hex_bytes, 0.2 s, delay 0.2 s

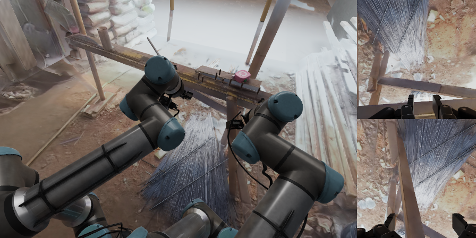R 267 554 461, 1 87 50, -100 1 0, 87. L 16 494 597, 21 77 60, -89 -10 44, 32. Camera 1284, 1 74 67, 100 -2 0

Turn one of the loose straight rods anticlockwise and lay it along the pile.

80080080080080080000C8A566BB608518B68A9A25
